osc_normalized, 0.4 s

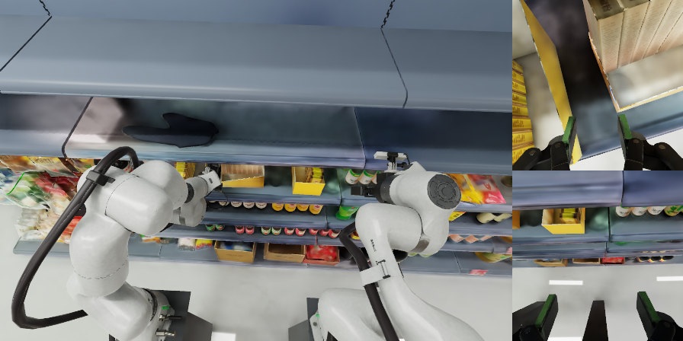R 346 -403 388, 48 2 -88, 1 -100 -2, 85. L 545 178 76, 62 -9 -78, -23 -97 -7, 47. Camera -85 -46 1133, 55 2 -83, 5 -100 1

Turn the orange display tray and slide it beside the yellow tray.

[0.000, 0.000, 0.000, 0.000, 0.000, 0.000, -0.99, 0.016, -0.283, -0.042, 0.103, -0.039, -0.360, -0.93]
